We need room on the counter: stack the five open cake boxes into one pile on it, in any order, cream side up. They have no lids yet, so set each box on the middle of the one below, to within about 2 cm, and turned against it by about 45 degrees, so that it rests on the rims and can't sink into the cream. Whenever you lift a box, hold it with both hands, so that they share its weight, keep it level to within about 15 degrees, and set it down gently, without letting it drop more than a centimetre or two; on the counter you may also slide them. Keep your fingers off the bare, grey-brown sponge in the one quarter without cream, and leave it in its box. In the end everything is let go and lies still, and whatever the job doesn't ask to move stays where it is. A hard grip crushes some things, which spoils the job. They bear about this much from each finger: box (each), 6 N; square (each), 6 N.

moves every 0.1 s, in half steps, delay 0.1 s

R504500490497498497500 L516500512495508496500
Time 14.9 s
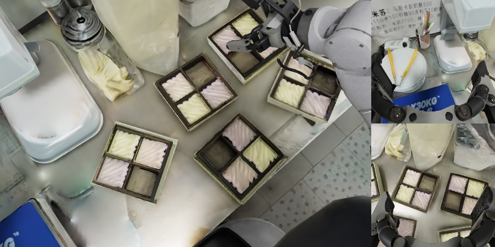C573 R527646355433558546557501582121e613658282 L396611243461525589591498541121e453658158

R509500481494498492500 L530500523491514495500
R511498475492498491494e541462520 L551500539484524494495e447454467
R511496472492496491494e554450523 L565500551481532491495e432436460
R519506466492494482492 L577504558474538493493
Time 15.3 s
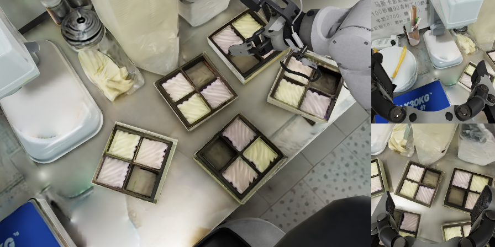C573 R528646351434563541556503583118e616655284 L404611249475533591596495528119e446653156

R522506459489494480495 L584504565471542494495
R521506452486494480492e540448521 L589500569470544495493e421406519
R522508447484496481494e548438518 L587498567471542496495e424400530
R530518447486494477491 L583502563470540501493
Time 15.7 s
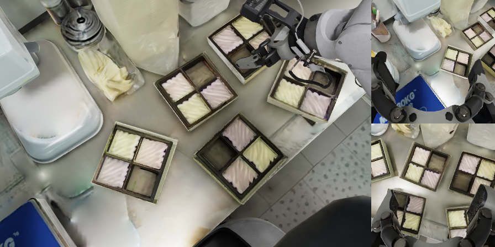C573 R532648342441574532553505585109e624646288 L422612261504551586600493500111e432637158

R533520444486494477494 L587500565470542501495
R531532445487496481493 L593508564470544504493e460414577
R532546448490496484500 L592522561471542506495e470412569
R532556448489496485494 L586554548472538508493
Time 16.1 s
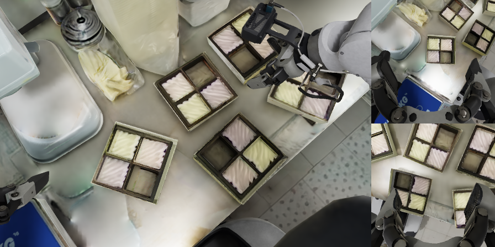C573 R538653331451584522551507586099e632637288 L440614273527568568595490472103e423622172

R530556447488496487500e530486468 L585574539478536507495
R532558448489498488495e530490462 L583596529479532506495
R532562451491498489500 L580606521481528507500e507500541
R530566450491498489500 L579610518481528507495e509498539
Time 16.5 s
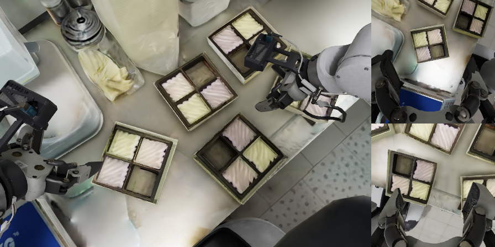C573 R544664322458589516550508586093e638635282 L457629281537579549587489451097e423618184

R529564448491498489500e528490458 L576612516481528510500
R529562448489498491495e531476461 L577610518482528511495
R533564449491496489495 L579610518484528510500
R533564449491496489492 L581612517484528510495e527502563
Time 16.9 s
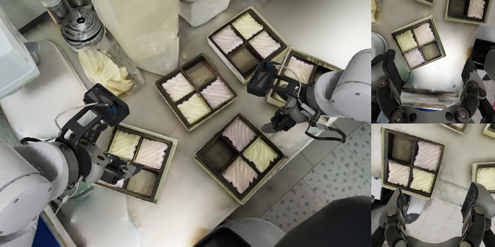C573 R550678311465593509549510587088e643633274 L473653285539587530575488435091e427620196

R529564448489498491494e524472473 L579612515482528511500e529494567
R528562450489498491493e524460484 L573612516483528514495
R532560451492498488500 L575610517485528514500
R528554455494498489500 L579610515485526514492
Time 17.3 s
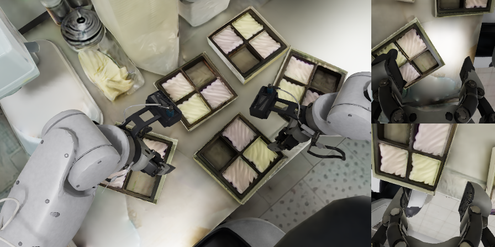C573 R556690303470595504549511587080e646629269 L488675289536593513562487423086e435622209

R524550454491498492500 L579610515485526514494e568500580
R519542463492498493500e510470504 L572600515488526514500e571490574
R518536470494498495500e509466511 L556592514490524515500
R519530474495498493500 L545570512492516512500
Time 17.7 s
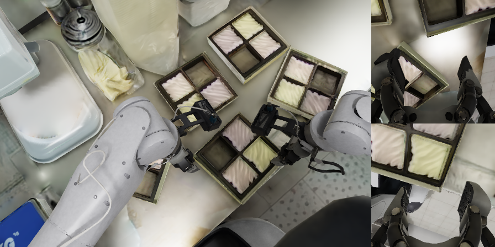C573 R559697296474596500548513587080e648626267 L501693292529596501550485415081e447623222

R517526480497500495500 L539556507493512508500
R509516487 L520530504496508505500e529492522
R505508494 L507512501e509488511
L495500503
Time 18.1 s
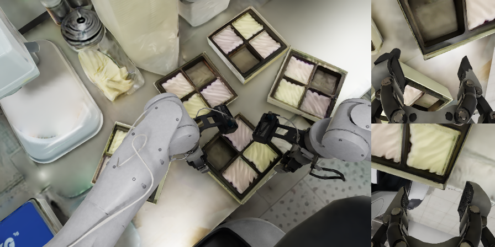C573 R561701293476597498548513587080e649624268 L507702293525597495544484412081e456624228

hold
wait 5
R505502497 L499502492
R511506491 L500504484500498500500
R512512489500498500500 L497516482
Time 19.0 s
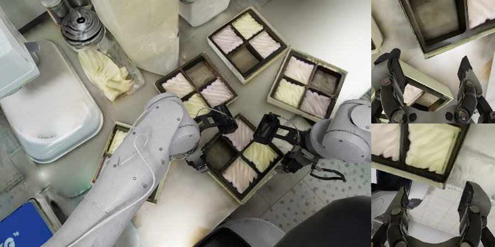C573 R563702293477597498548513587080e649624266 L507702292524597495544485412081e456623228

R510518488 L499524480
R509532489 L499536486e495502496
R507542492 L499542492e501504498
R504542495 L495544496
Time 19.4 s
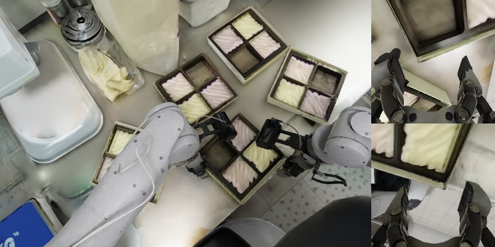C573 R564707291476597499548513587080e650623265 L507707290525597495545484412081e455625227

R501538498 L500540497
R493528505 L506530502
R487518509 L509520508
R480506514 L514508512
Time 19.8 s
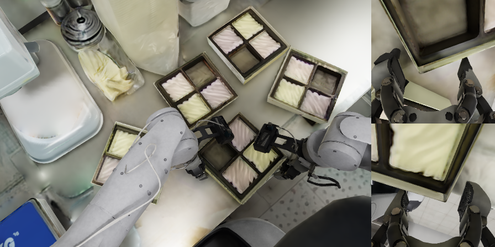C573 R564714291477597498548513587080e648624268 L507713290524597495545485412081e457627227

R481500516 L514504512
R487498512500498500495 L508502509500498500495
R492500506500498500495 L506502505500498500495
R496500502500498500495 L503502503500498500495
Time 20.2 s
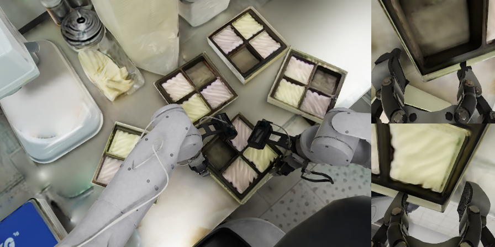C573 R561714293477597498547514587077e647625273 L509714292524597495545485412078e460627229

R499500502500500500495 L504502501501500498495
R499500502500500500495 L501502498501500498495
R499500504500500500495 L498502499500500500495
R497500503502500501495 L498502499500500500495
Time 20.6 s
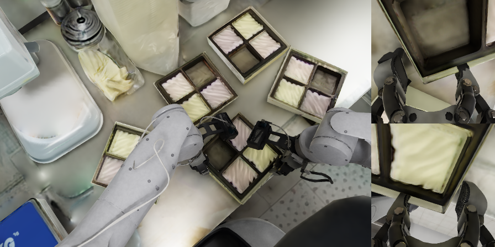C573 R561714293477597497547514587071e646625273 L509714292524597496545485412072e461627229

R499500502502500501495 L500502500500500500495
R500500500500500500495 L501502498500500500495
R498498499500500500495 L501502498500500500495
R497498500500500500495 L500500500500500500495
